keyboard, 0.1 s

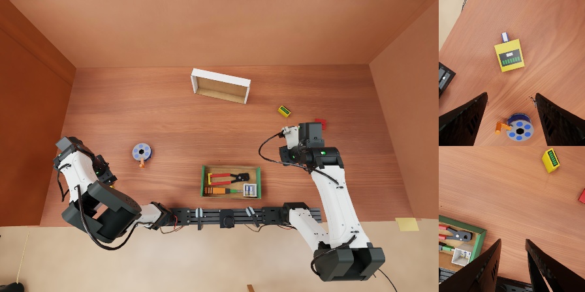R 257 732 203, -7 94 32, 96 -2 27, 39. L -459 784 118, -18 98 -13, -64 -2 77, 76. Camera 878, 0 95 30, 100 0 0

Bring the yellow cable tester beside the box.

L> a3 f2 s1 q2
